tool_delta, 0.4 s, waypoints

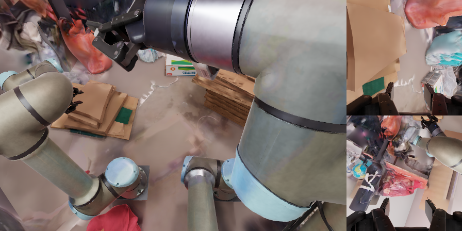R -92 174 268, -76 30 58, -47 35 -81, 60. L -468 861 582, 32 68 66, 26 -73 63, 51. Camera 1202, 1 87 49, 100 -1 0

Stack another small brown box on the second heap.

R500500500500500500501 L552376553530504494499
